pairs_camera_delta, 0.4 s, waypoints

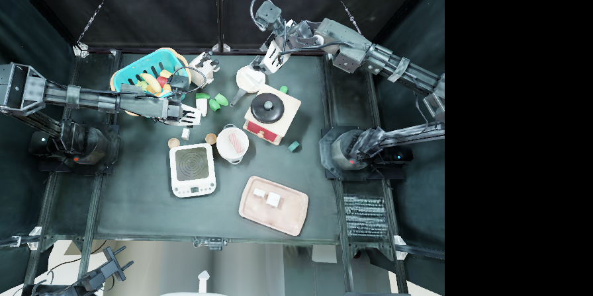R 101 -266 708, -52 -11 84, -54 81 -23, 62. L -129 -94 824, 11 -2 99, -98 -16 10, 41. Camera 876, -1 -27 -96

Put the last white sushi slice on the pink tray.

R: position x=+0 y=+0 z=+0 grip=+1 | L: position x=-9 y=+2 z=+16 rotation rx=+0.0 ry=-3.0 rz=+0.7 grip=-1
